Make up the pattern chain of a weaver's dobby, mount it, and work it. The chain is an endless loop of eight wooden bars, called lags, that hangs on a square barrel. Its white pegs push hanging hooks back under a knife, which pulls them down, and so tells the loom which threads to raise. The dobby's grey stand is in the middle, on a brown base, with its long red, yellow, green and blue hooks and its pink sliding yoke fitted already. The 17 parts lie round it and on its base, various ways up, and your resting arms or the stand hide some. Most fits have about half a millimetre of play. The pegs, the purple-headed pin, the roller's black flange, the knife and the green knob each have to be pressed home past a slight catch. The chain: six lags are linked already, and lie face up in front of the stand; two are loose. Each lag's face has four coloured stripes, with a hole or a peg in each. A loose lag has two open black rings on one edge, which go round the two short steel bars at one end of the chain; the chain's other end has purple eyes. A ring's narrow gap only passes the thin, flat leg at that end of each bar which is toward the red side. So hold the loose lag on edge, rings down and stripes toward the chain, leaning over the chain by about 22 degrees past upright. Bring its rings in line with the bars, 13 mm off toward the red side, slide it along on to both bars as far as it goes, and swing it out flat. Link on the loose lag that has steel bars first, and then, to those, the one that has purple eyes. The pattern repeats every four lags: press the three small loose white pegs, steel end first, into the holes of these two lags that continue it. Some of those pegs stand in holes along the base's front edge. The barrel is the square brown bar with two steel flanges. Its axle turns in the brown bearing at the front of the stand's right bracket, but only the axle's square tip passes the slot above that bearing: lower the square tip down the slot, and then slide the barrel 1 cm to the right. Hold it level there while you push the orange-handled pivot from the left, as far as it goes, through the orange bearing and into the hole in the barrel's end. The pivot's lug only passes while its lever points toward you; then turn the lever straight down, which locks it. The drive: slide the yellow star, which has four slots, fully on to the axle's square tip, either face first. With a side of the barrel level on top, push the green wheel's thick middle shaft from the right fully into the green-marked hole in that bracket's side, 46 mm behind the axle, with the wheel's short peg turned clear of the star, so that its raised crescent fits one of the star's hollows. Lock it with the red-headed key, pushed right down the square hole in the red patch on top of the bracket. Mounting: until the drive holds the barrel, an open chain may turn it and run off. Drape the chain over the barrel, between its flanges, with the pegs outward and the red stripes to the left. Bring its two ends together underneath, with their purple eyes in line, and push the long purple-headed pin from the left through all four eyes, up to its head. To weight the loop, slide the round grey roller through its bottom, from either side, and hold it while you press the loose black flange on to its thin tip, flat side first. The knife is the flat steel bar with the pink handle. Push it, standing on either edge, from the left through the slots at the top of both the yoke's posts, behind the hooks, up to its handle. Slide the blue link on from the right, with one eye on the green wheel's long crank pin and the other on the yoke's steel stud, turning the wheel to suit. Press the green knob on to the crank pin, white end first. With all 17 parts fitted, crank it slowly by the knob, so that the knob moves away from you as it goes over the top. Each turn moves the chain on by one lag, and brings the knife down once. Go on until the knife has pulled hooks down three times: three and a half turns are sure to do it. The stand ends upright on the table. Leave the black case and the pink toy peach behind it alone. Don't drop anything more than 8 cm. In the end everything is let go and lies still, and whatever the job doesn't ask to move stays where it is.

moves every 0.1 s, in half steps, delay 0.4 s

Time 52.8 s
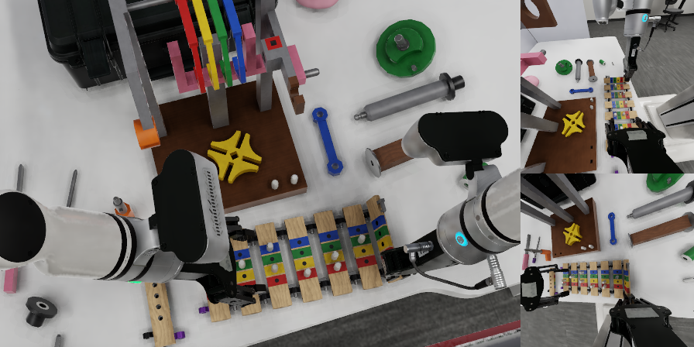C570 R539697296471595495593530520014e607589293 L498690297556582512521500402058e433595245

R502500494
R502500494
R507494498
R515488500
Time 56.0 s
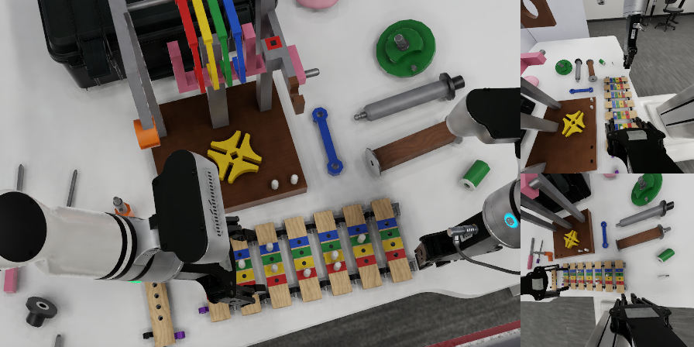C570 R548689298471595494593530521018e616582293 L498690297556582512521501402058e433595246

L489478487484476506483
L483470485485474510489
L483468481482472512500
L485464481482474512500
L483466481482472512500
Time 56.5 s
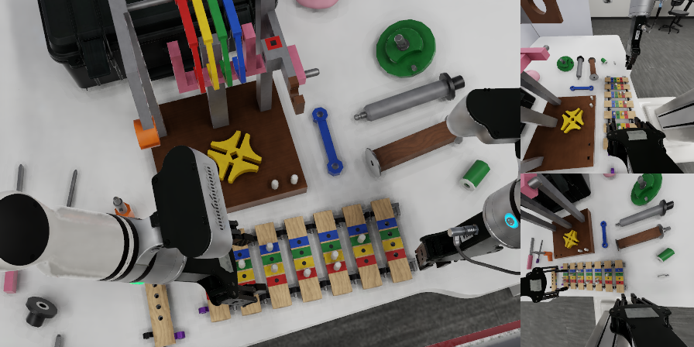C570 R548689298471595494593530521018e616582293 L498689296554583512528495404048e432593246

L481468478482472512500
L481468478482472512500
L481466480482470512500
L483464481484468512500
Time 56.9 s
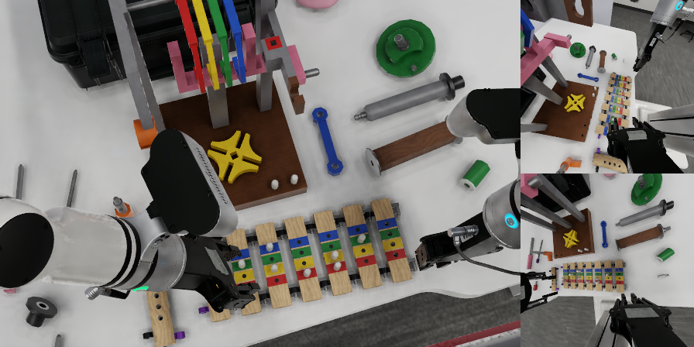C570 R548689298471595494593530521018e616582293 L495682292545588511550485415042e426586247

L482472482486468513500
L480482484486468513500e501500502
L476498489488468513500e506510500
L477512492489470511500
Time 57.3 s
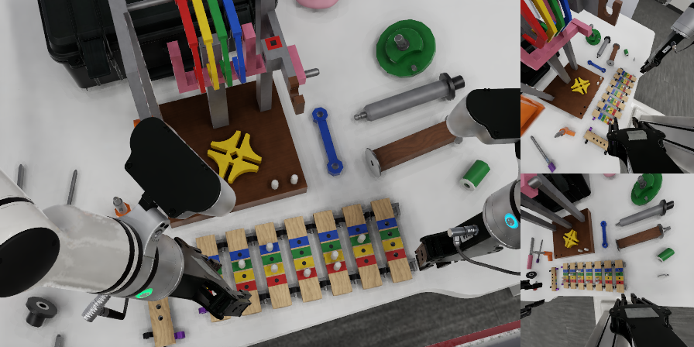C570 R548689298471595494593530521018e616582293 L492676288536593508570478432042e423581249

L486512492492480508500
L485516496494482507500
L482520497494478507500
L479524494492476508500
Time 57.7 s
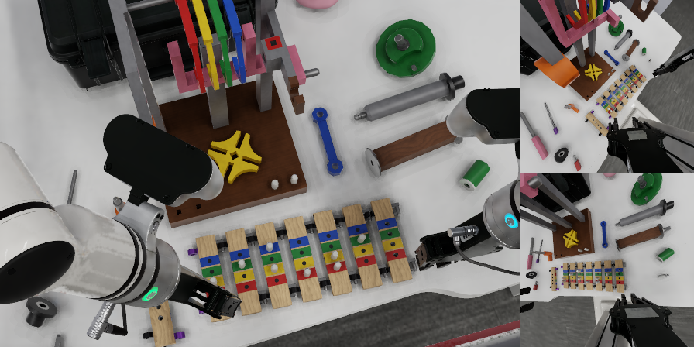C570 R548689298471595494593530521018e616582293 L488673285526596506586480453042e424581250

L479522494491476510500
L479522494493476510500
L478522496495478509500
L487514496496486505500
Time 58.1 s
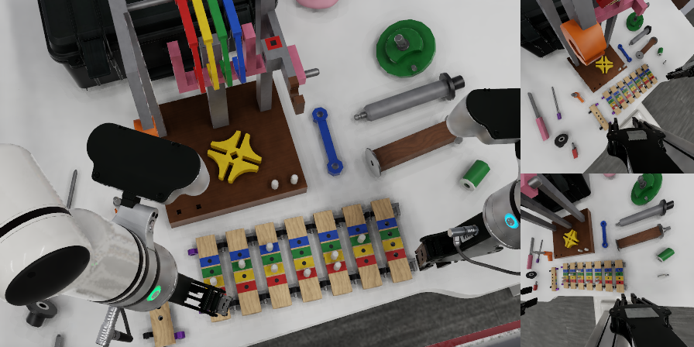C570 R548689298471595494593530521018e616582293 L484676285520598506593482469042e425583250

L487514494496486505500
L487516494496484505500
L485518494496484507500
L485516494496484507500
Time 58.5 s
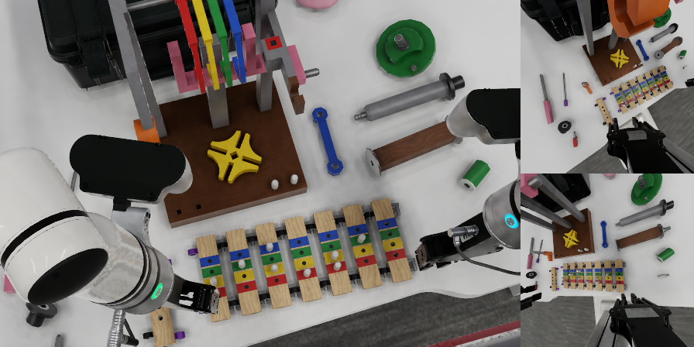C570 R548689298471595494593530521018e616582293 L481680284514599504598487485042e427585251

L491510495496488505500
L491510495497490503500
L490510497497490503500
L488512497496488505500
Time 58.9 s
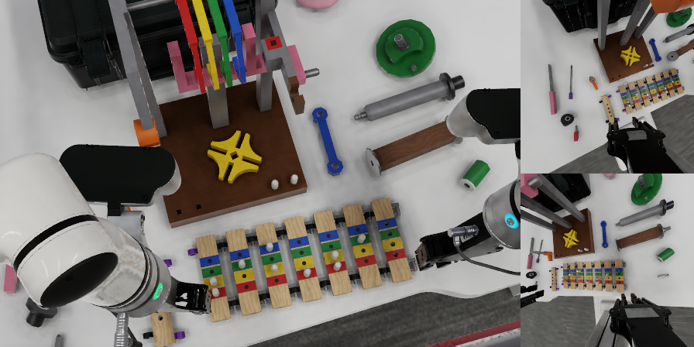C570 R548689298471595494593530521018e616582293 L478683284510599504599491496042e429587250

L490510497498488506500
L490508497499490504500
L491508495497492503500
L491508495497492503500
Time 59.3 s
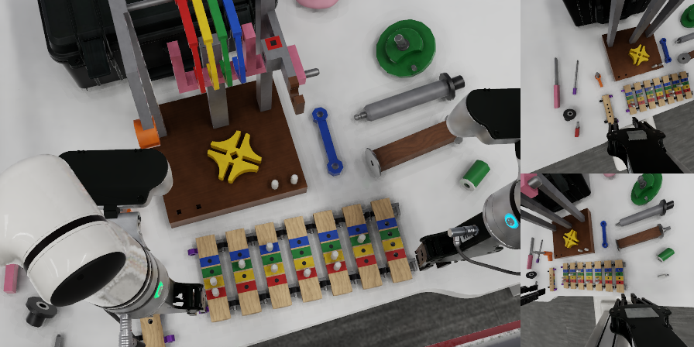C570 R548689298471595494593530521018e616582293 L476685283507600502600493504042e430588251

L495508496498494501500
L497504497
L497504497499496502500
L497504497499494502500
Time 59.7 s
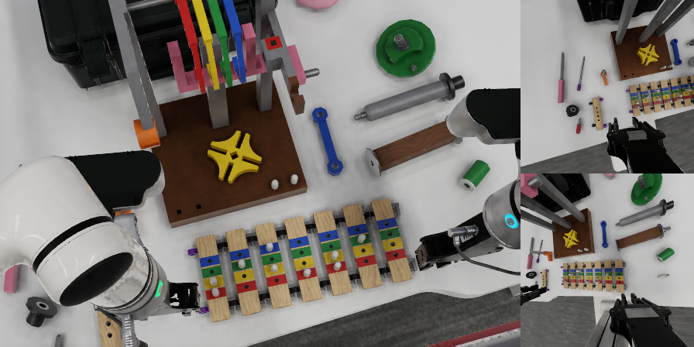C570 R548689298471595494593530521018e616582293 L475687283504600502599496511042e431589251

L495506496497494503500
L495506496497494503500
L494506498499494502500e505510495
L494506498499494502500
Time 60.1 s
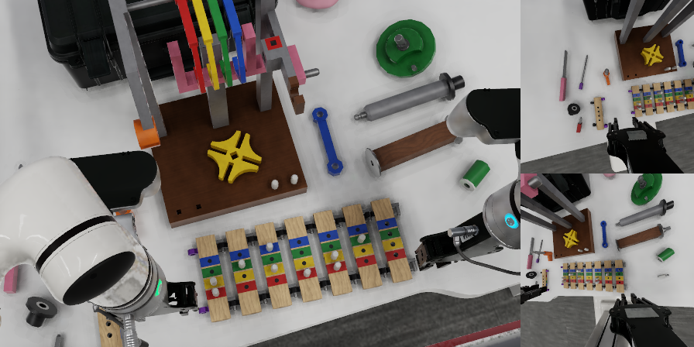C570 R548689298471595494593530521018e616582293 L474687283503600502599497514042e431590251

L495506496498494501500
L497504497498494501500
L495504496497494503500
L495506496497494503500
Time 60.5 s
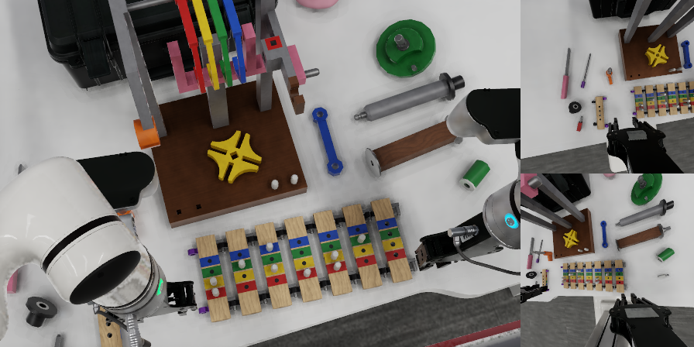C570 R548689298471595494593530521018e616582293 L473688283501600501598499518042e432591250

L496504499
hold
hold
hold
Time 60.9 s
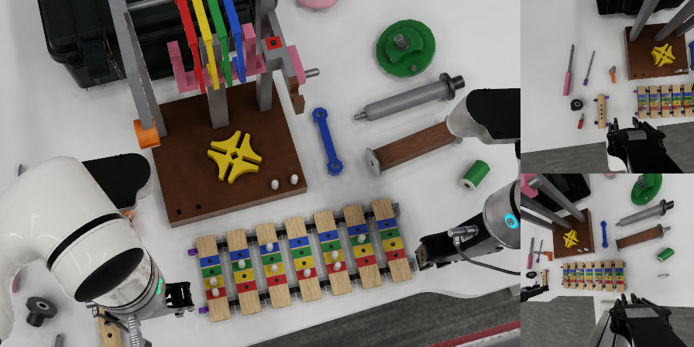C570 R548689298471595494593530521018e616582293 L472689283500600500597500522042e433591250

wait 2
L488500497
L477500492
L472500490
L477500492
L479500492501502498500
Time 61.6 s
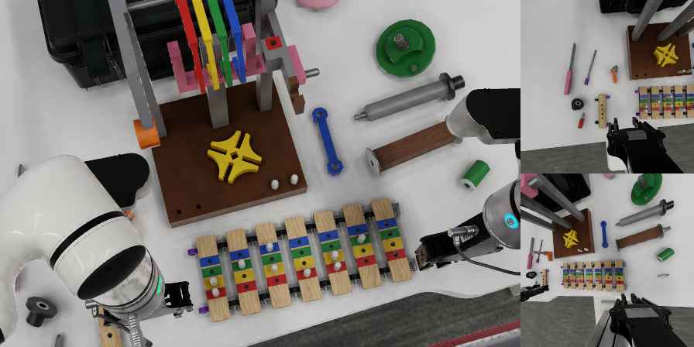C570 R548689298471595494593530521018e616582293 L472690282499600499597501523042e433591250

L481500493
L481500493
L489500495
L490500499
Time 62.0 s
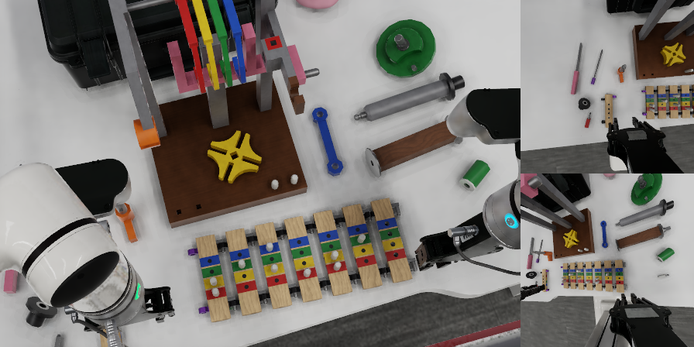C570 R548689298471595494593530521018e616582293 L467690281499600499597501523042e430591248

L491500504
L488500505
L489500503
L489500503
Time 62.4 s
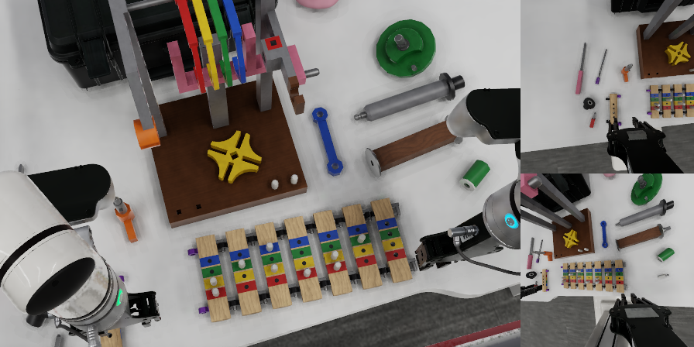C570 R548689298471595494593530521018e616582293 L464690280499600499597501522042e428590246

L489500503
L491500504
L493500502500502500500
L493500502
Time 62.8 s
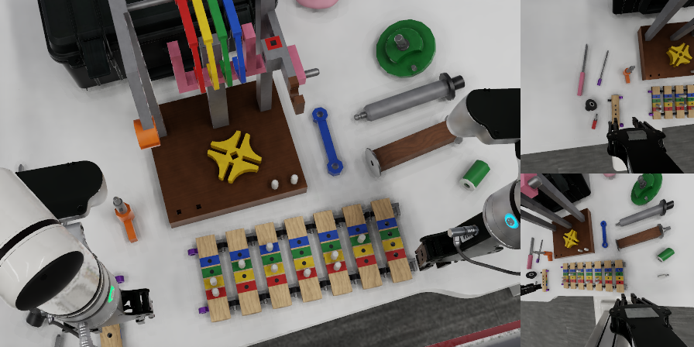C570 R548689298471595494593530521018e616582293 L462690281499600499598501522042e427589246

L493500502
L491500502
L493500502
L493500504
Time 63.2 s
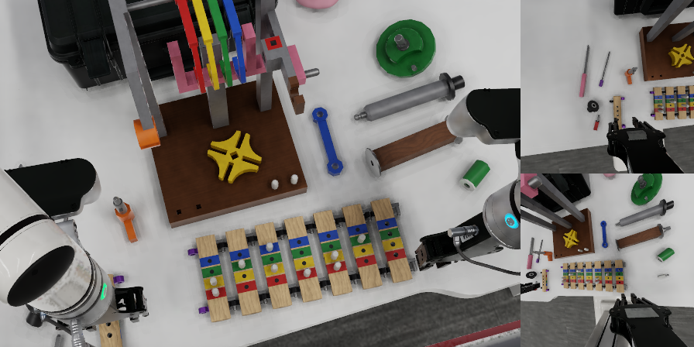C570 R548689298471595494593530521018e616582293 L460690281499600499598501521042e427589246

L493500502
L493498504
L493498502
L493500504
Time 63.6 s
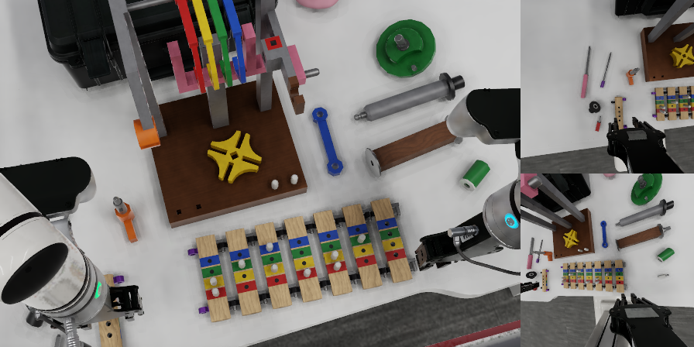C570 R548689298471595494593530521018e616582293 L459690282499600499598501521042e426588245

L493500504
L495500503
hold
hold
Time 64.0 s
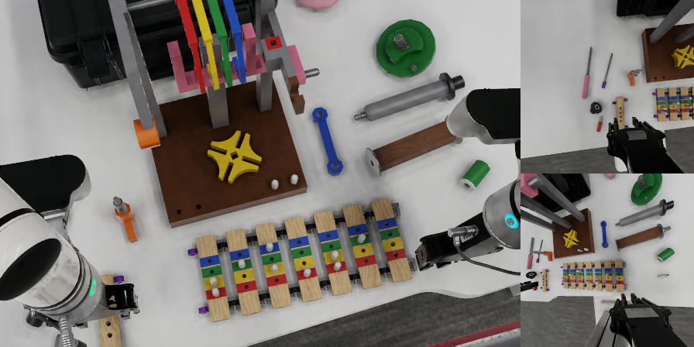C570 R548689298471595494593530521018e616582293 L458690282499600499598501521042e426588245

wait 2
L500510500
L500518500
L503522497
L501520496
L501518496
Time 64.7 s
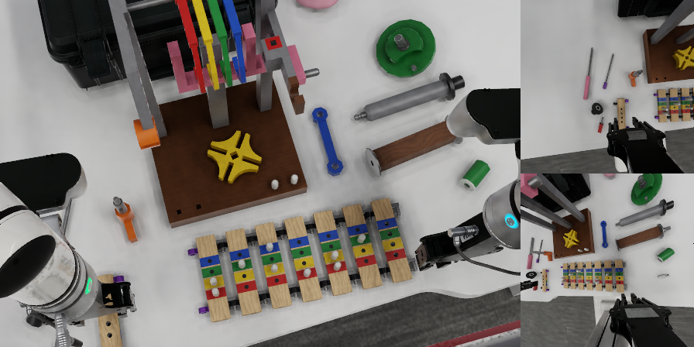C570 R548689298471595494593530521018e616582293 L457690283499600499598501521042e426588245

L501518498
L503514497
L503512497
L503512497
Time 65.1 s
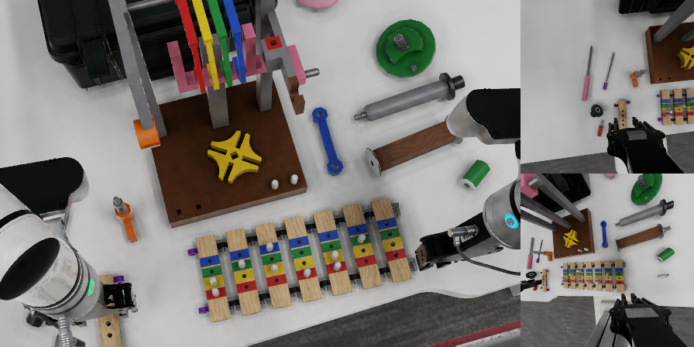C570 R548689298471595494593530521018e616582293 L457693283499600500598501521042e427589245

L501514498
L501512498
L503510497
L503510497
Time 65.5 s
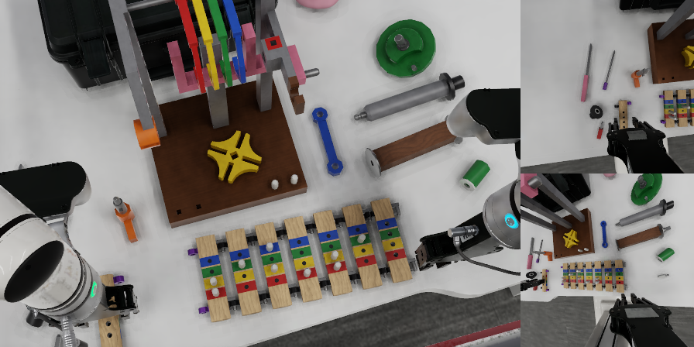C570 R548689298471595494593530521018e616582293 L457696283499600500598501521042e428590245

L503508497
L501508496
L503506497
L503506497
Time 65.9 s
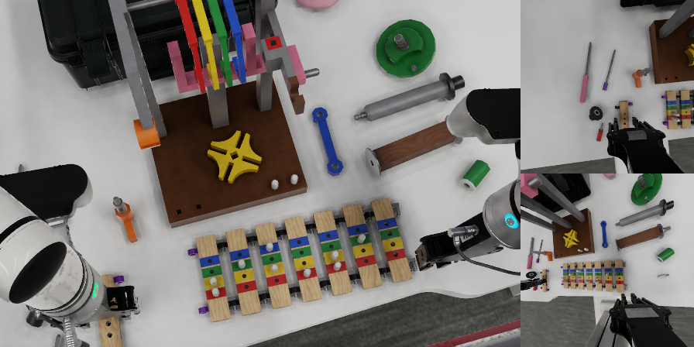C570 R548689298471595494593530521018e616582293 L457698283499600500598501521042e429591245

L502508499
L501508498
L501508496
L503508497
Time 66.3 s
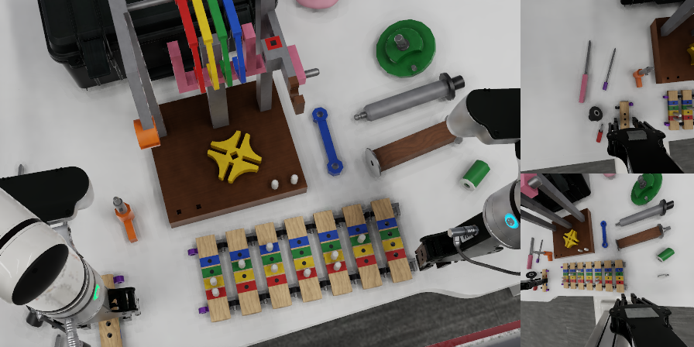C570 R548689298471595494593530521018e616582293 L457699283499600500598501522042e429592245

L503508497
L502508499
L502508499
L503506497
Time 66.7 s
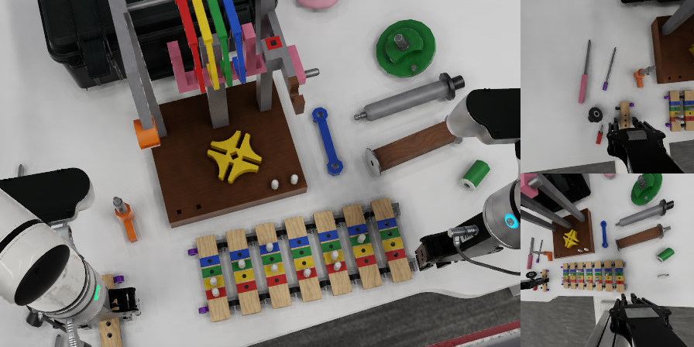C570 R548689298471595494593530521018e616582293 L457700283499600500598501522042e430592245

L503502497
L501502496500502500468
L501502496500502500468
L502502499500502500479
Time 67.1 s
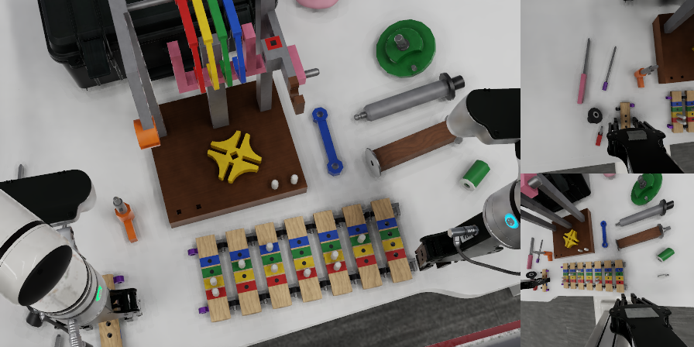C570 R548689298471595494593530521018e616582293 L457701283499600500598501522042e430593245

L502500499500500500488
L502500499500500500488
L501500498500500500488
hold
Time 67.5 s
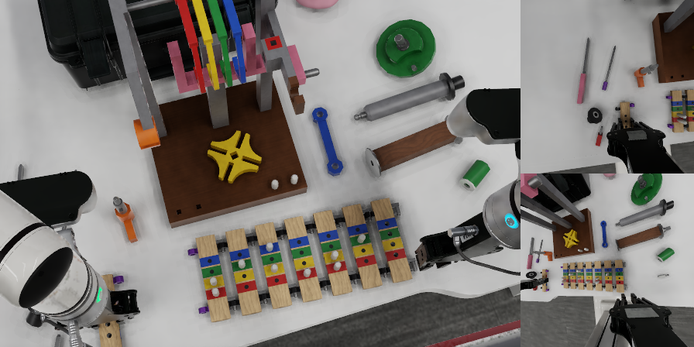C570 R548689298471595494593530521018e616582293 L457701283499600500598501521023e430593245

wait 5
R497492503496514499500
R495484509492526500500
R492478512487532503500
R496476513485536502500
R499486510492522500500
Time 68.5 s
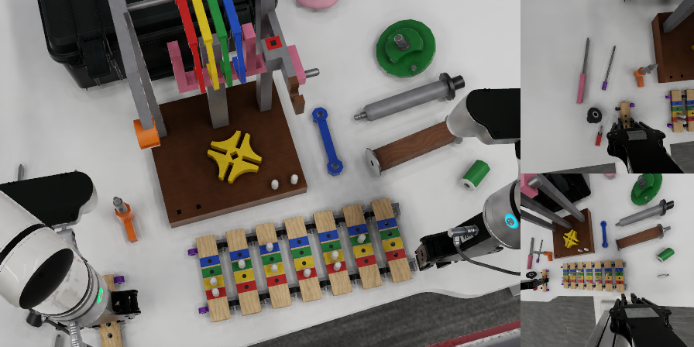C570 R548689298471595494594530518018e616582293 L457701283499600500598501521023e430593245

R500486508492522500500
R493478509487530501500
R495484509491522502500
R497484510491522502500
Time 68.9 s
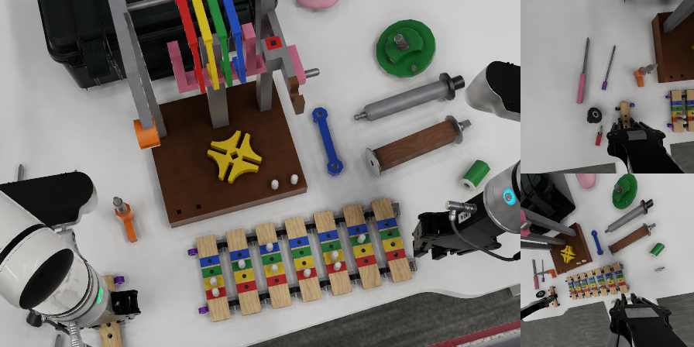C570 R546685300468595493595531495018e617581293 L457701283499600500598501521023e430593245

R495478511487532501500
R497484510492522500500
R496486507492520500500e504504495
R495480511487530501500e504504495
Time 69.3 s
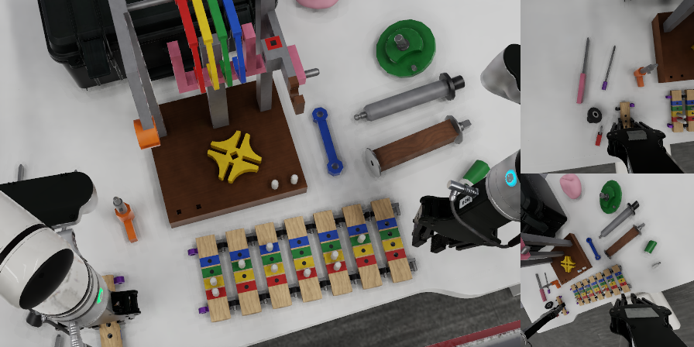C570 R545681302466594492592531477018e618580293 L457701283499600500598501521023e430593245

R494486507489522501500
R496486505489522501500
R495480511485530500500
R497484510490520499500
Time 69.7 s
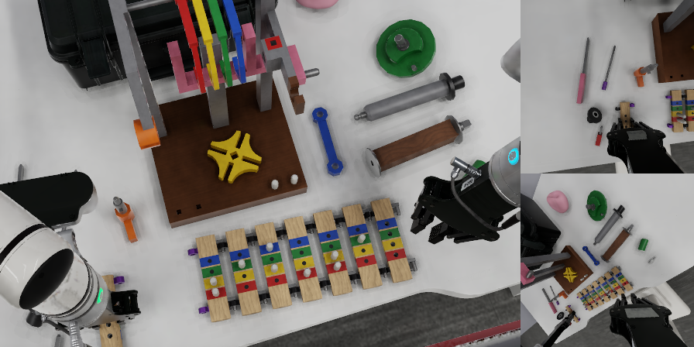C570 R544677304465593492586529458018e619580293 L457701283499600500598501521023e430593245

R497484510490522499500
R494478513485530500500
R497484512491520502500
R497484512492522500500
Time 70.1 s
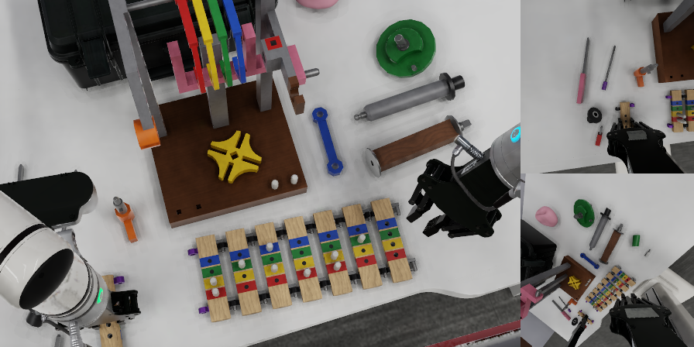C570 R543674305462592490577525441018e619579293 L457701283499600500598501521023e430593245

R494478513485532500500
R495484509489520501500
R495484511490520499500
R494478513486528498500
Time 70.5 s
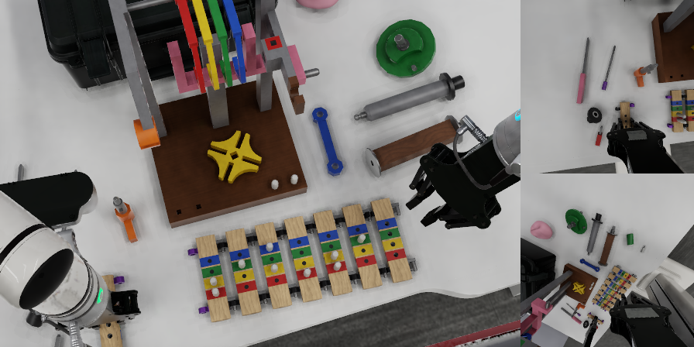C570 R542671307460591489565520427018e619578293 L457701283499600500598501521023e430593245

R494482513490520499500
R497484512489520501500e498504499
R492478512484530500500e498504499
R494486507488520499500
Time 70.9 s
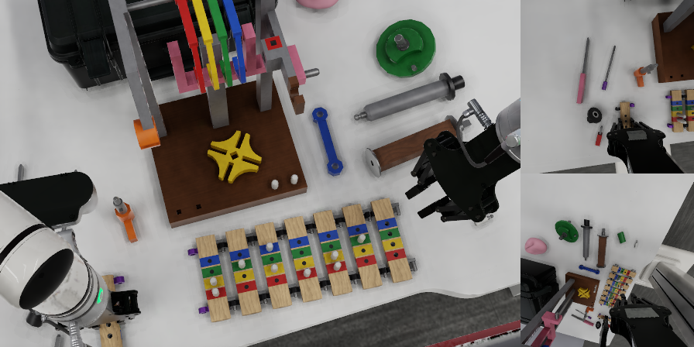C570 R541667309458590488550512414018e619578293 L457701283499600500598501521023e430593245

R494486507487518501500
R492478512484530500500
R495484511490522499500
R495484511490520499500
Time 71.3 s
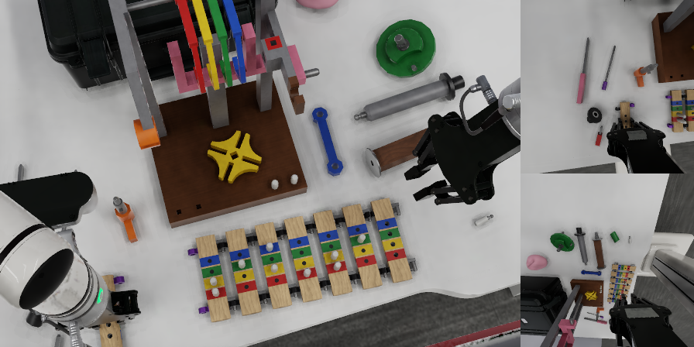C570 R540663311457589487535504406018e619577294 L457701283499600500598501521023e430593245

R492478512484528500500
R495482511489520501500
R494496507490520499500
R491506502482530499500
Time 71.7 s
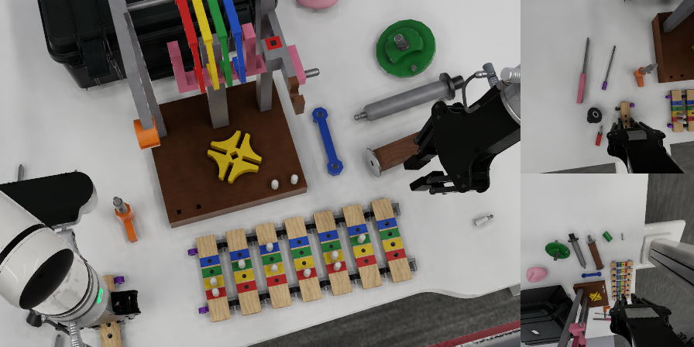C570 R538660313455588486519494402018e619576295 L457701283499600500598501521023e430593245

R485514500479532500500
R482522497480532498500
R489516495486520498500
R493510496494510500500 L502488501
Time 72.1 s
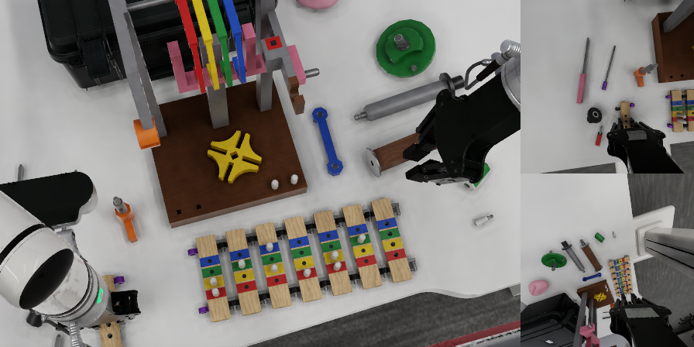C570 R537658314453587486501484401018e618576295 L457701283499600500598501521023e430593245

R494508500494510500500 L502476501
R494510498492512500500 L503470503
R494510498492512500500 L503470503
R494510498492512500500 L505470504501500498490
